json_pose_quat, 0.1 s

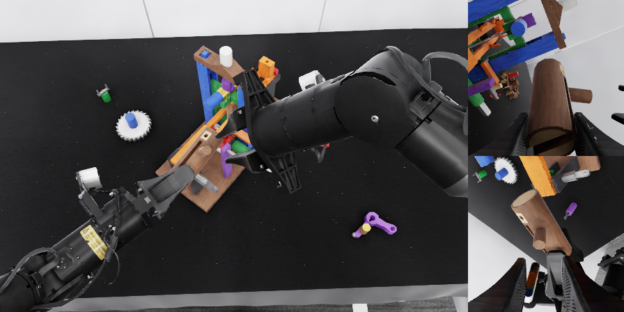R 247 -1 271, 24 59 -77, -80 -33 -50, 26. L 239 75 195, 63 -78 -4, -27 -26 93, 34. Camera 2 -3 704, 47 0 -88, -4 -100 -2
{"right": {"position": [0.247, -0.001, 0.271], "rotation": [0.333, -0.813, 0.475, 0.048], "gripper": 0.026}, "left": {"position": [0.239, 0.075, 0.195], "rotation": [0.598, 0.712, 0.107, 0.352], "gripper": 0.034}}

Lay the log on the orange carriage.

{"right": {"position": [0.253, 0.009, 0.265], "rotation": [0.339, -0.807, 0.480, 0.055], "gripper": 0.027}, "left": {"gripper": 0.000}}
